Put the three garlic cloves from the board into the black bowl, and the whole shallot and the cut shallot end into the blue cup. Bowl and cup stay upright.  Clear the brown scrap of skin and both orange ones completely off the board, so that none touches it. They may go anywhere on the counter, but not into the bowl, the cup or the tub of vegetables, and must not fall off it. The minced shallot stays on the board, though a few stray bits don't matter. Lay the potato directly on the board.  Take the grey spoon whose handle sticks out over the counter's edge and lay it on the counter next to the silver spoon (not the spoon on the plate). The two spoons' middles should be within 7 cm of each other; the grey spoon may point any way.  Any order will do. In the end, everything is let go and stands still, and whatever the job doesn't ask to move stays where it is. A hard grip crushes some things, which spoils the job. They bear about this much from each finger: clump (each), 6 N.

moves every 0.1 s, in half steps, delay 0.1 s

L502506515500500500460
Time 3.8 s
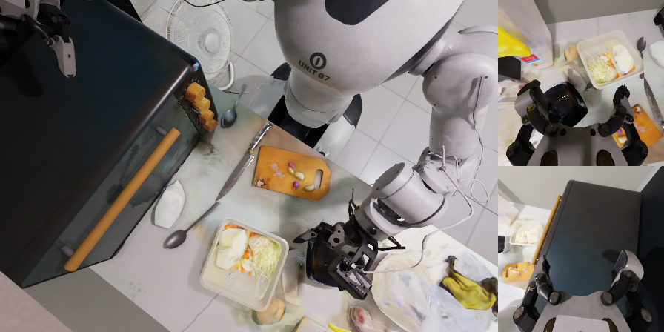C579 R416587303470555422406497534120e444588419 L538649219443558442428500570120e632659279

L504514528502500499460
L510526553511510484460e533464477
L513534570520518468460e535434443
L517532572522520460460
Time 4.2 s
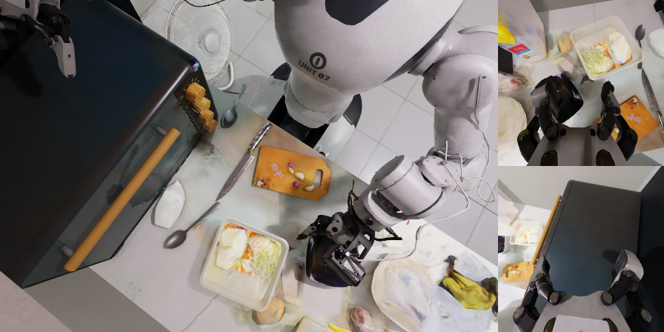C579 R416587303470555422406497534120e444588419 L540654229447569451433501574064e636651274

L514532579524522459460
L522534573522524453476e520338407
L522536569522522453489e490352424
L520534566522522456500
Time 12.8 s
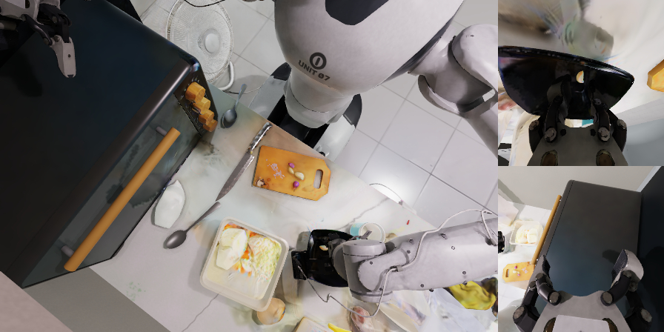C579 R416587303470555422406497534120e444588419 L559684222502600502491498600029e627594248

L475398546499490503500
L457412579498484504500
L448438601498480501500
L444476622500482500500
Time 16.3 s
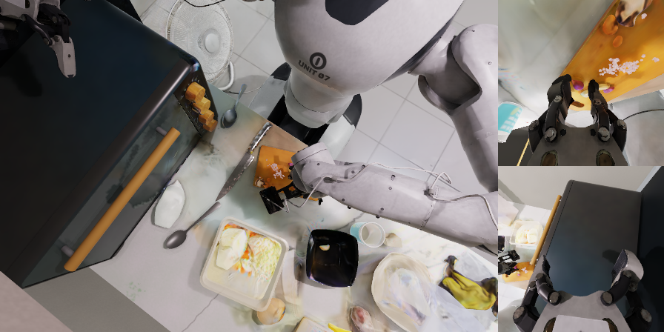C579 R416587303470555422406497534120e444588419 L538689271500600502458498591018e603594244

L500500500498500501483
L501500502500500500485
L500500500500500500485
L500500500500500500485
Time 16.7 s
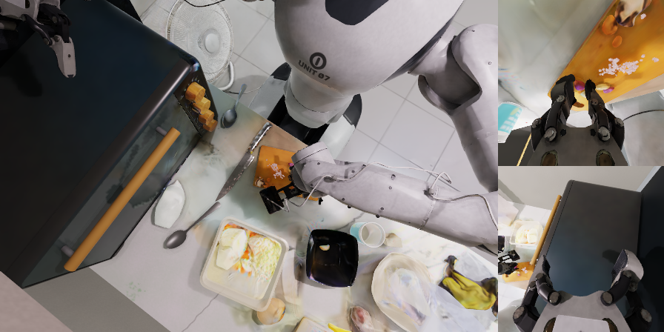C579 R416587303470555422406497534120e444588419 L538689271500600502458498591017e605593244

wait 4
L505482497
L510462494
L536438471500504500490
L562426452498508501490
L584432431498508501490
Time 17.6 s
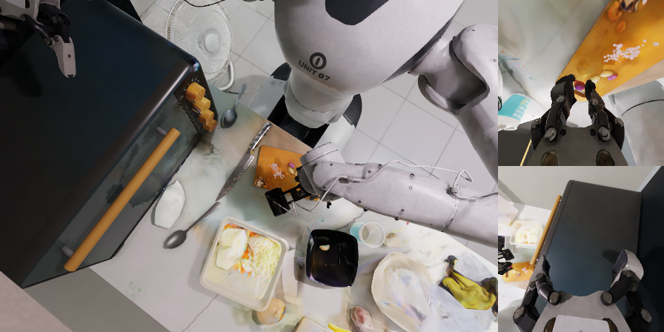C579 R416587303470555422406497534120e444588419 L545679266501600502461499592017e615589247

L596444428499510503490
L603456424499508503490
L604462425500508500490
L598470427500506500490
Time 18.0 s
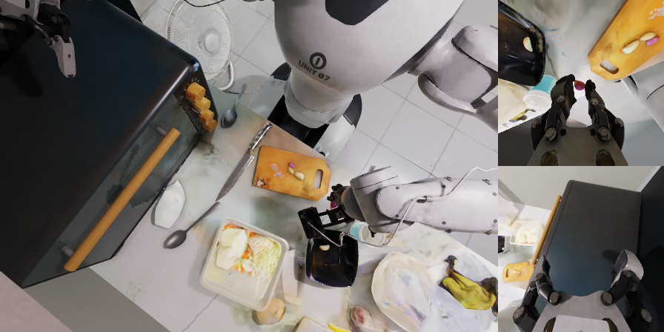C579 R416587303470555422406497534120e444588419 L566670251501600502470499595017e639588256

L592476428499506503490
L576486441
L562492452501502502490
L542498469
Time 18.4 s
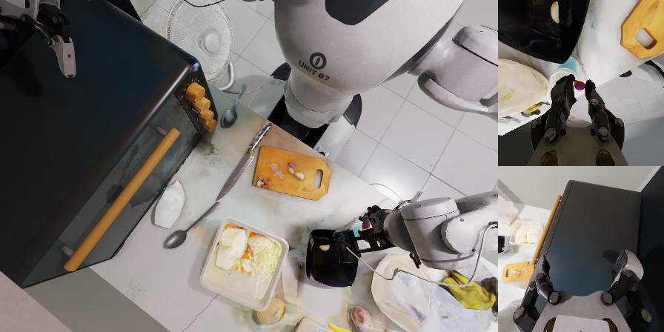C579 R416587303470555422406497534120e444588419 L582666239501600502474498597017e653595264

L527502479
L511502491
L503500498
hold
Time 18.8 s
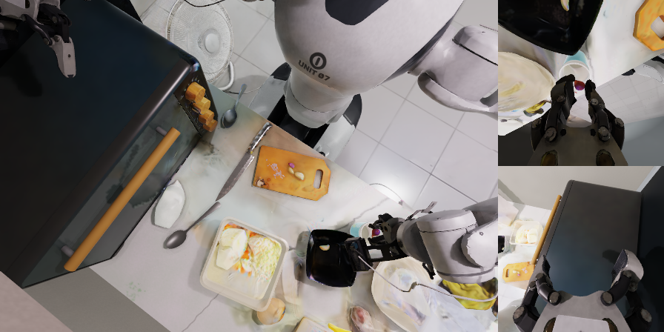C579 R416587303470555422406497534120e444588419 L585666236500600502474498597017e655597267

hold
L502512499
L503522498
L506526499
L503522498
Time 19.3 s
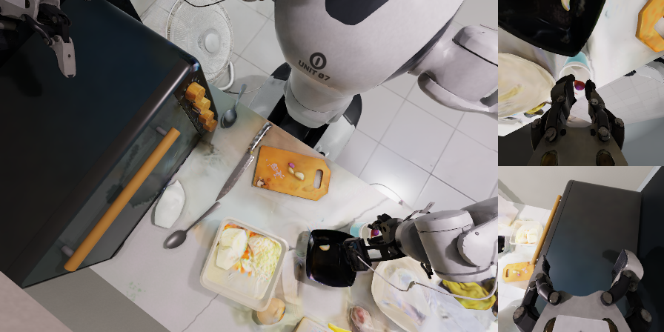C579 R416587303470555422406497534120e444588419 L585669236500600501474499597017e656597267

L502514499
L503510501
L500512500
L500514500
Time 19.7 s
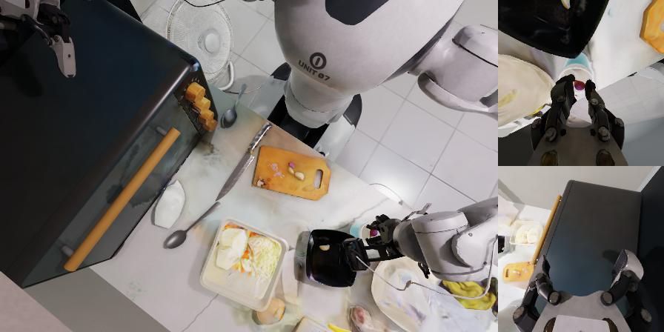C579 R416587303470555422406497534120e444588419 L585672235500600502474498597017e656598267

L501516502
L501514502
L501508502
hold
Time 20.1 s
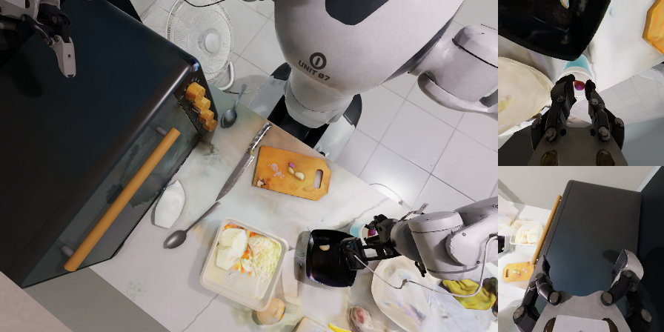C579 R416587303470555422406497534120e444588419 L586674235500600502474498597017e655598267

hold
hold
L500502500500502500514
L500502500500502500507
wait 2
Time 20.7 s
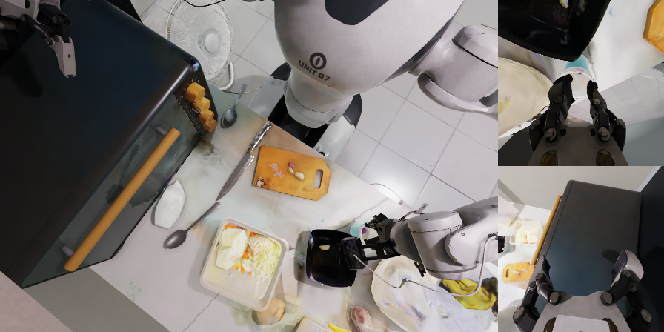C579 R416587303470555422406497534120e444588419 L586674235500600502475498597024e655598267

hold
hold
hold
L500488500
L500476500
